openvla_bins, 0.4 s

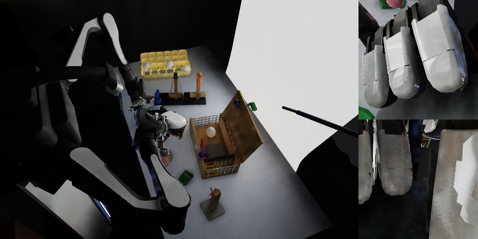R -56 70 1063, -39 29 88, -69 54 -48, 15, tips 34 92 67, 35 51 73, 22 72 5, 35 72 -11, 51 70 -24. L -45 5 1102, 96 21 20, -16 96 -24, 32, tips 37 -100 72, 37 -42 74, 19 -71 12, 34 -70 -2, 41 -78 -26. Camera 1023, 0 -60 -80

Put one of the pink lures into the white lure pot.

147 111 109 151 122 133 0 128 128 128 128 128 128 128 128 128 128 128 128 128 128 128 134 143 122 128 128 128 41 128 128 128 128 128 128 128 128 128 128 128 128 128 128 128
